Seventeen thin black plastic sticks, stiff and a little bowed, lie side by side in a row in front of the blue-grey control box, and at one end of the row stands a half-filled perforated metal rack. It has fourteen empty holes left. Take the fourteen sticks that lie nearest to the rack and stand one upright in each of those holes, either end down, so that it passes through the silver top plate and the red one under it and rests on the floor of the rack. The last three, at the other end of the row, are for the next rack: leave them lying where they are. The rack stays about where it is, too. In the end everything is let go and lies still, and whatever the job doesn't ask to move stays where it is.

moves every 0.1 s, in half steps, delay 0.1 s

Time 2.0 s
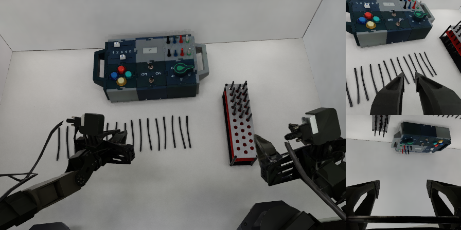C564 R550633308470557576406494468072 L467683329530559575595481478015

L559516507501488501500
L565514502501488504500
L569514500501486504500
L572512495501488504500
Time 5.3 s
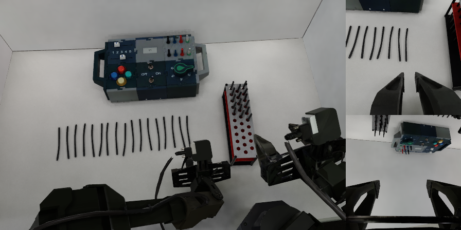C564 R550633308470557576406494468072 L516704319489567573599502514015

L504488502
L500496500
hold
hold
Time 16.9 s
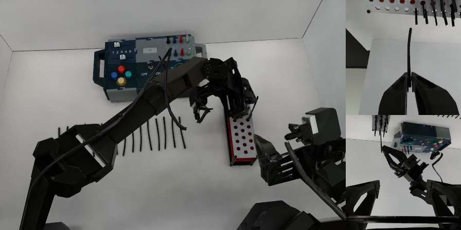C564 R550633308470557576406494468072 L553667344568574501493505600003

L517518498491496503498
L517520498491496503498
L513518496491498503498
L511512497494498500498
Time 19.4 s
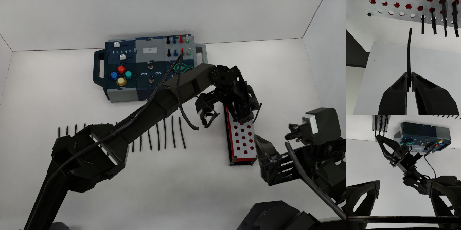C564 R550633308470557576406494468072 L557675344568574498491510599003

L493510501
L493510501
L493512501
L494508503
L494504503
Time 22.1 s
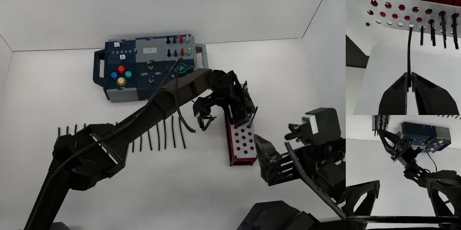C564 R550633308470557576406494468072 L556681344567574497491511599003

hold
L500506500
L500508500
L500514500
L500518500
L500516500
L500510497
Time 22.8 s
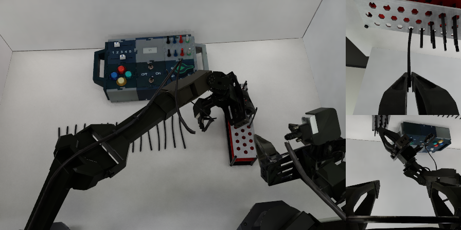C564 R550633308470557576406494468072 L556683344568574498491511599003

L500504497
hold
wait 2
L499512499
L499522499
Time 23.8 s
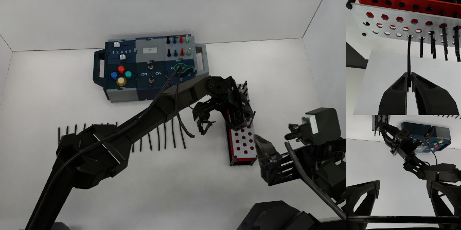C564 R550633308470557576406494468072 L556689344568574497491511599003

L500536500
L500538500
L501528499
L501524499
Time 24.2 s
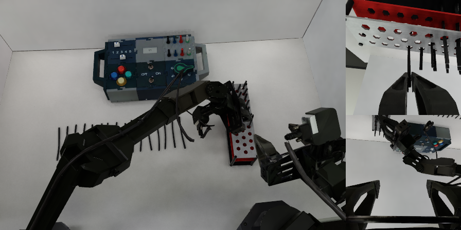C564 R550633308470557576406494468072 L556695344568574497491511599003

L500522500
L500520500
L501518499
L500512497
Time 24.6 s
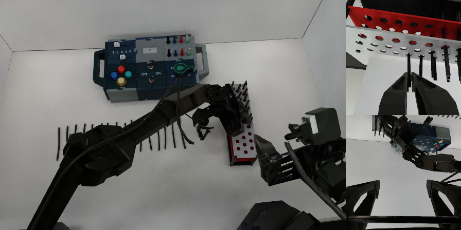C564 R550633308470557576406494468072 L556698344568574497491511599003

L500514497
L500512500
L500514500
L501510499
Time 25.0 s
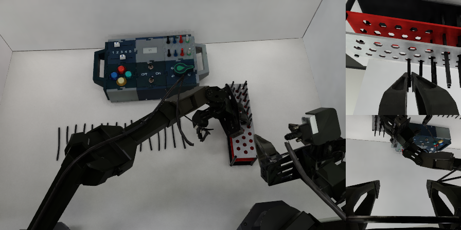C564 R550633308470557576406494468072 L556700344568574497491511599003

L501506499
hold
hold
hold
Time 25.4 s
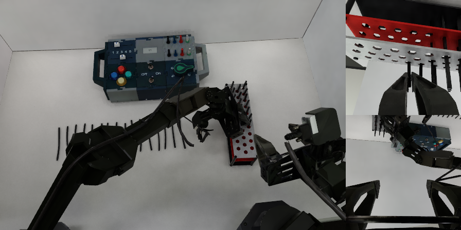C564 R550633308470557576406494468072 L556701344568574497491511599003

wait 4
L500500497500500500514
L500500500500498500507
hold
hold
L492490497501502501505
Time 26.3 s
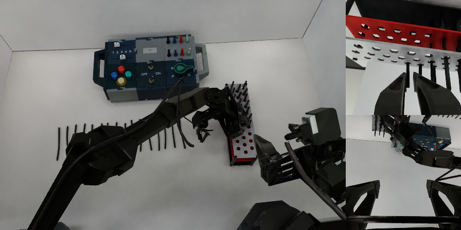C564 R550633308470557576406494468072 L556702344568574498491511599009

L483484497503502500505
L465478498514506500500
L450464500527510499500
L439474503535512499500
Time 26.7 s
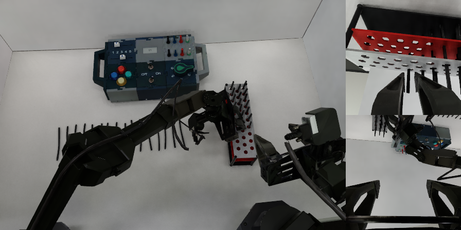C564 R550633308470557576406494468072 L550703342566575499496505600013

L439488500540514501500
L436508494541514505500
L437518488541514508500
L441522484541514511500
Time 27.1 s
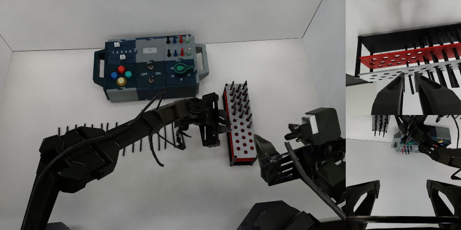C564 R550633308470557576406494468072 L539705340564576510507481598013

L441526484542512512500
L448528480541512517500
L455528479539512518500
L462526478538514519500
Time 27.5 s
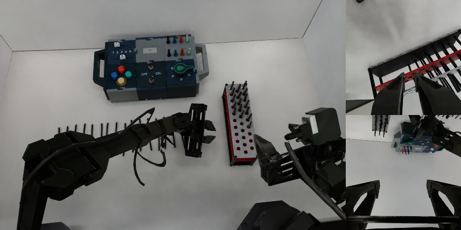C564 R550633308470557576406494468072 L529712338558578524518459589013

L462524481538514522500
L462516483536514524500
L464514485535514525500
L468506489535514528500
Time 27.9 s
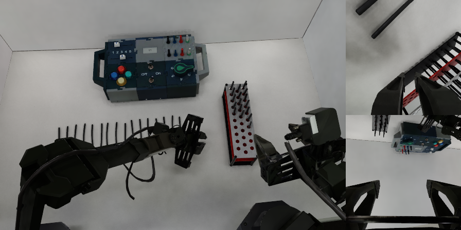C564 R550633308470557576406494468072 L522717335549580536533445577013

L468504489533514529500
L469496494535514531500
L470496492530514532500
L472494494529512533500
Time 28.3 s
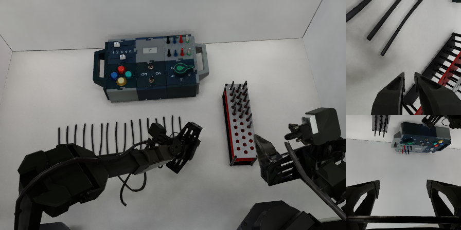C564 R550633308470557576406494468072 L517718334538579548551439561013

L473494495527512535500
L475494497526512536500
L477492497525512537500
L480490499522512537500
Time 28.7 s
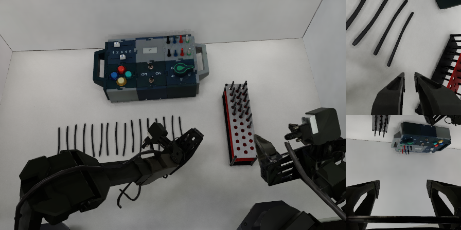C564 R550633308470557576406494468072 L512718334525578557568443547013

L482492501519512540500
L487492504517512541500
L490494507517510541500
L493502504515510541500
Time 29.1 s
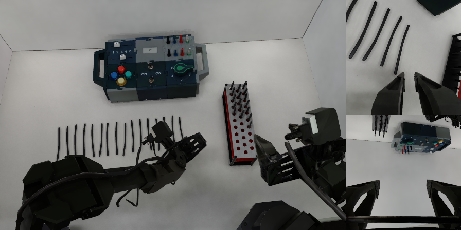C564 R550633308470557576406494468072 L509716334511576564583458536013

L494506506513510543500
L494510506512510544500
L494514506510510546500
L498520504507510543500
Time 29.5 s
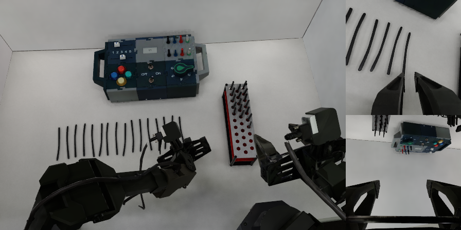C564 R550633308470557576406494468072 L507717335495572569594479528013

L501524504508510537500
L501522504506508530500
L504518504505506520500
L507516504504504513500
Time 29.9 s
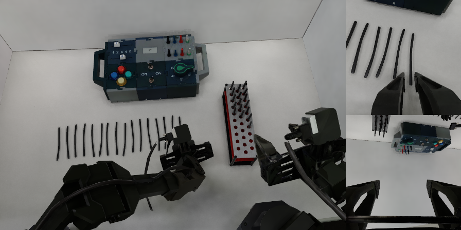C564 R550633308470557576406494468072 L506721336485568571597496524013

L508516506503502509500
L510518504501502507500
L508514503503504506500
L506506503
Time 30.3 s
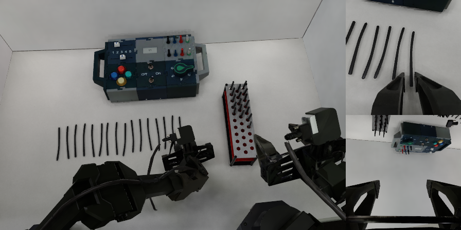C564 R550633308470557576406494468072 L507724336483568572597499524013

L507502502
L506500500
L506500500
L504500502
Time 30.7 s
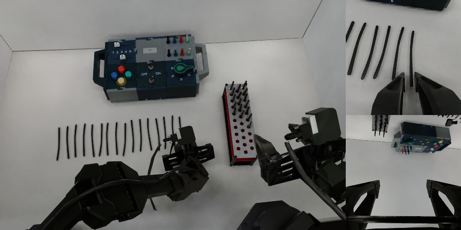C564 R550633308470557576406494468072 L507724336483567572597500523013

L504500502
hold
hold
hold
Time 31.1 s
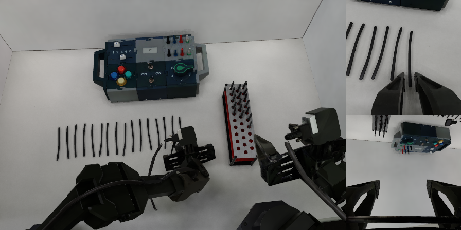C564 R550633308470557576406494468072 L507724336483567573598500522013

L500506500
L501512499
L501514499
L501516499
L501516499
L500514500
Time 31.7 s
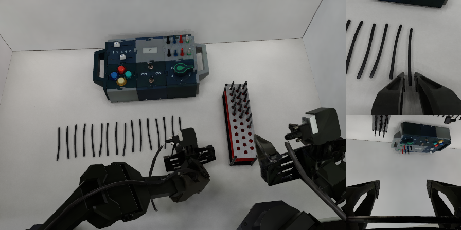C564 R550633308470557576406494468072 L508727336483566573598501522013

L500508500
L499506499
L499506499
L499506499
L499506499
L499506499
L499504499
L499504499
L499506499
L499504499
L499504499
L499504499
L499504499
L499504499497500500486
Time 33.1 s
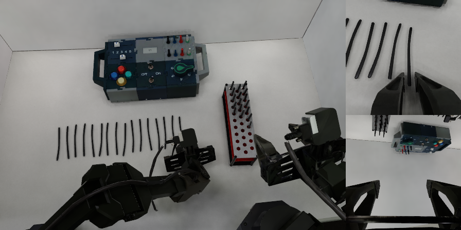C564 R550633308470557576406494468072 L508727336483566573598500522014

L499504499497500500486
L499506499
L500504497
L499504499
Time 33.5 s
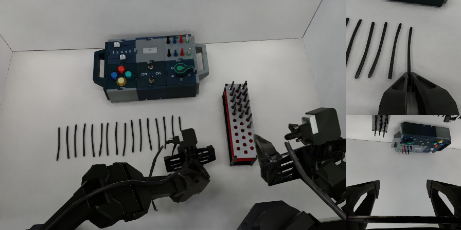C564 R550633308470557576406494468072 L508727336483566573597500522003

L499504499
L499498499
L499490499
L499482499
L500470500
L500470500
L500474500
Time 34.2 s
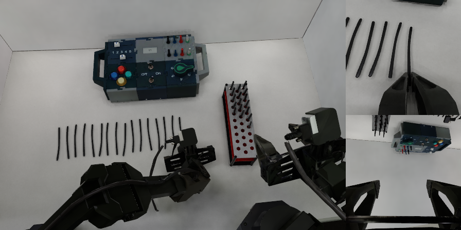C564 R550633308470557576406494468072 L508727336483568572597501522003

L498476504
L498476504
L498476504
L500476503
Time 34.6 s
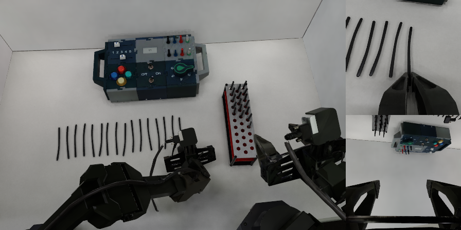C564 R550633308470557576406494468072 L508726336483568572597501522003

L499484501
L500488503
L500494503
L501496501
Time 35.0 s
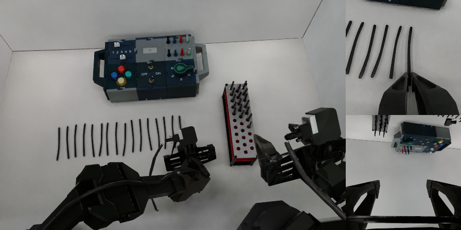C564 R550633308470557576406494468072 L508724336484567572598500522003

hold
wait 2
L501486501502500496498
L504474502502500493498
L513464507503498477498
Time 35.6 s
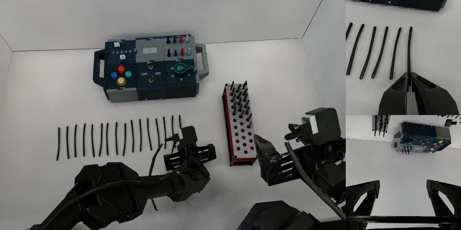C564 R550633308470557576406494468072 L508721336485567573598499522003

L520462509504496463498
L524468511501498455498
L521476510498498455498
L518482508494500456498
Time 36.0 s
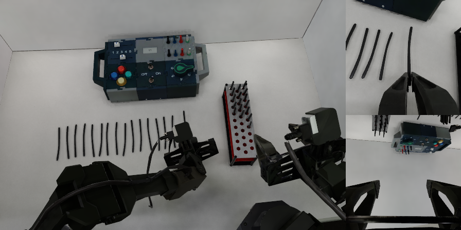C564 R550633308470557576406494468072 L512715337500568573594475523003

L517486503493500457498
L516490502488500459498
L514492500485498459498
L514490500483498459498
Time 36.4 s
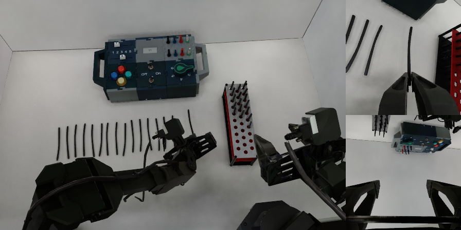C564 R550633308470557576406494468072 L516712337518570569583452527003

L513488499481500460498
L514484500478500463498
L516478499478500463498
L516474502475498463498
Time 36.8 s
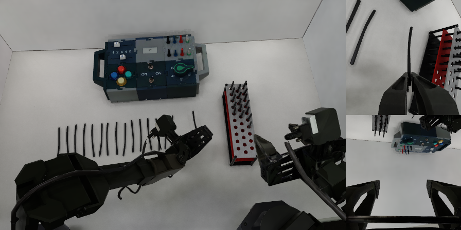C564 R550633308470557576406494468072 L519708337535571561568436536003

L517468503475500465498
L518458502474500467498
L521452502473498465498
L525442503471496467498
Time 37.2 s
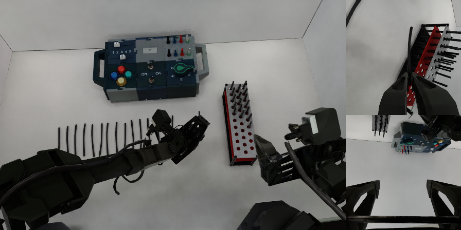C564 R550633308470557576406494468072 L522701337549571550553430548003

L531430506470494465498
L537422509470494468498
L528442512481496480498
L528440509482498484498
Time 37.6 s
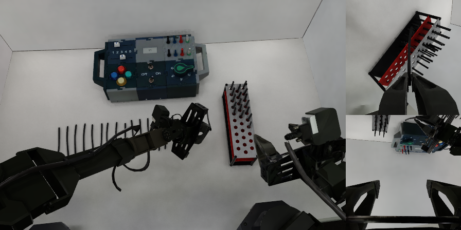C564 R550633308470557576406494468072 L526691337560569540537431563003

L536424512475494480498
L544410514468492478498
L545410515465490481498
L546414514464488482498
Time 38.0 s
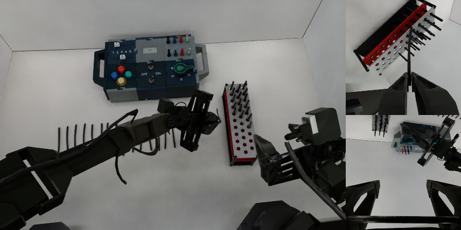C564 R550633308470557576406494468072 L533678337566568531525441577003

L549430506462486486498
L551444498461486491498
L555472489458488493498
L559492480458490496498
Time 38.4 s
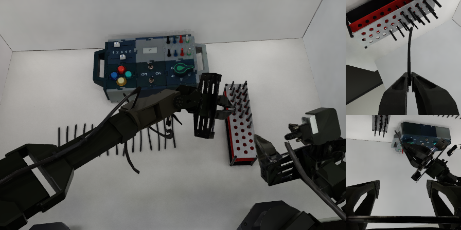C564 R550633308470557576406494468072 L540666338569569521513459591003

L561510478456488497498
L560516479455488499498
L554526490455486499498
L550530500456484500498
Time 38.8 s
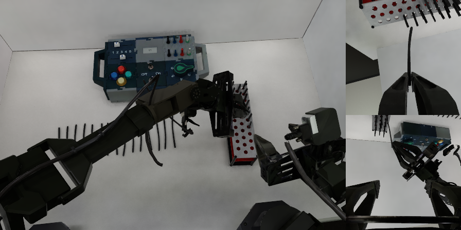C564 R550633308470557576406494468072 L548666334568572509504484599003

L539534509462484500498
L531534512469488502498
L524528516475490499498
L518524516480490499498
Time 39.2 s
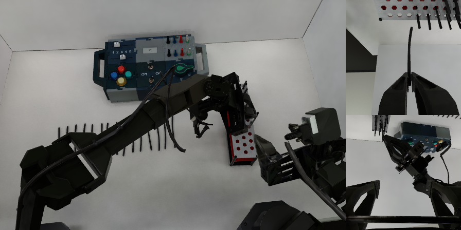C564 R550633308470557576406494468072 L554671335567574501496502600003

L512520513484492498498
L511518512489494500498
L510518510490494498498
L508520512492494500498
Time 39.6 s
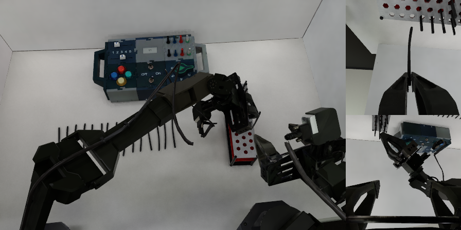C564 R550633308470557576406494468072 L555673337567574499493507600003

L508520512490494498498
L507518513492494500498
L505512509493496498498
L504508507
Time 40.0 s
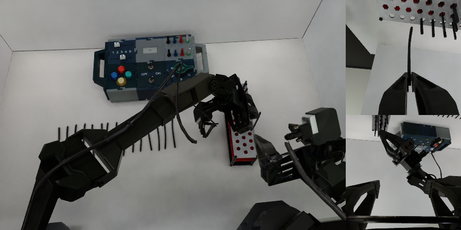C564 R550633308470557576406494468072 L556675337567574499491509599003

L504506507
L504508507
L504506504
L503506503
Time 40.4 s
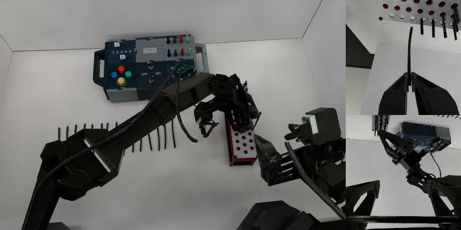C564 R550633308470557576406494468072 L556676338567574498491511599003

hold
hold
hold
hold
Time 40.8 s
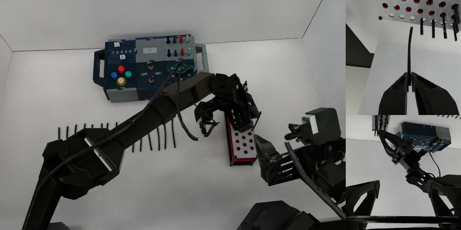C564 R550633308470557576406494468072 L556676338568574498491512599003

hold
L499508501
L499514501
L497520500
L499522499499500501498
L496528498
L494526497
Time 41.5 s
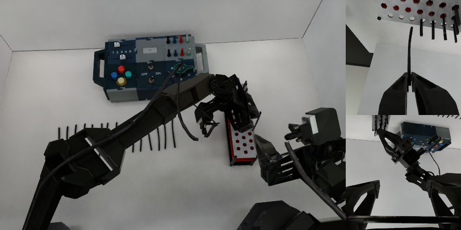C564 R550633308470557576406494468072 L557678339568573498490513599003

L496522496
L496516496
L496514496
L496512496
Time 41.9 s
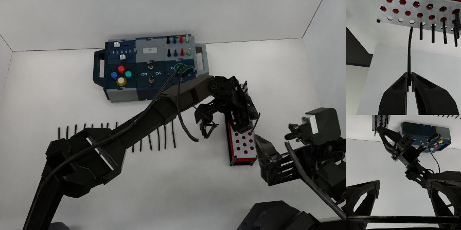C564 R550633308470557576406494468072 L557679339568573498490513599003

L496510496
L497506497
L499506499
hold
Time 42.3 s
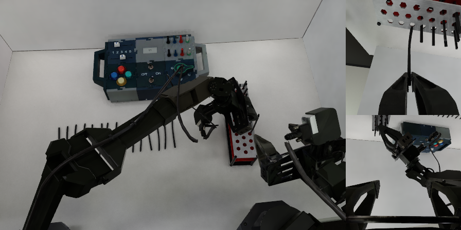C564 R550633308470557576406494468072 L556680338568574497490513599003

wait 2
L500504500
L500510500
L500514500
L500516500
L500514500
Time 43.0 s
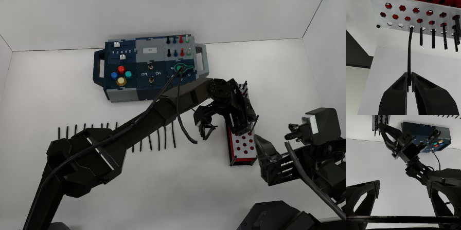C564 R550633308470557576406494468072 L556682338567574497490512599003

L501506501
hold
hold
hold
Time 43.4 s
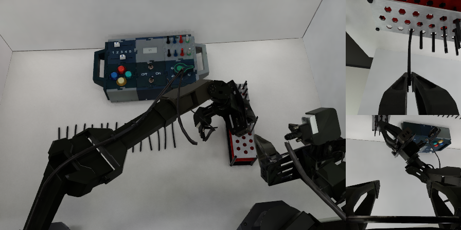C564 R550633308470557576406494468072 L556684338567574497490513599003

hold
L501506499
L501516501
L500524500
L500530500
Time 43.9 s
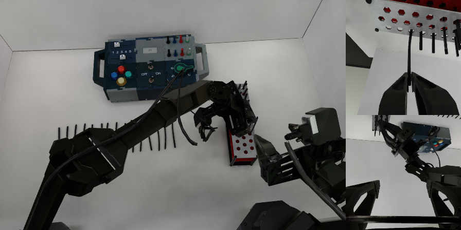C564 R550633308470557576406494468072 L556686338568574497490512599003

L500532500
L500532500
L499538499
L499540499
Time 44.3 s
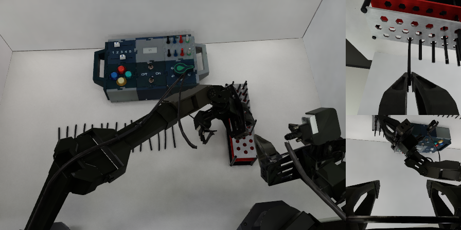C564 R550633308470557576406494468072 L556691338568574497490512599003

L499530499
L499526499
L499524499
L499524499
